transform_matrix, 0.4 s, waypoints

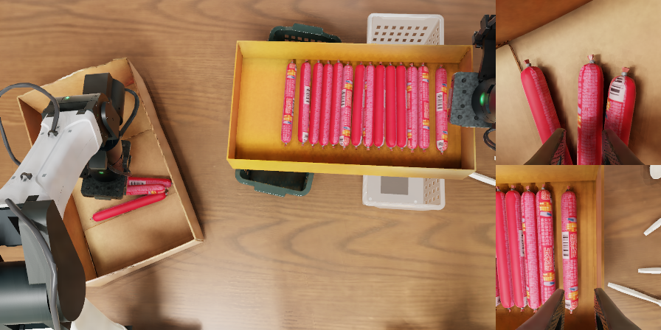R 386 -255 198, 33 -1 -94, -6 -100 -1, 20. L 285 319 47, -24 24 -94, 97 2 -24, 25. Camera 144 -3 875, 21 9 -97, 2 -100 -9
right matrix: 0.940 -0.064 0.335 0.386 -0.064 -0.998 -0.010 -0.255 0.335 -0.013 -0.942 0.198; gripper: 0.020
left matrix: 0.035 0.970 -0.239 0.285 0.970 0.025 0.242 0.319 0.240 -0.240 -0.940 0.047; gripper: 0.025

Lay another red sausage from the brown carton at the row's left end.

right matrix: 0.940 -0.064 0.337 0.387 -0.064 -0.998 -0.010 -0.255 0.336 -0.012 -0.942 0.198
left matrix: 0.054 0.963 -0.266 0.279 0.970 0.012 0.243 0.319 0.237 -0.271 -0.933 0.034
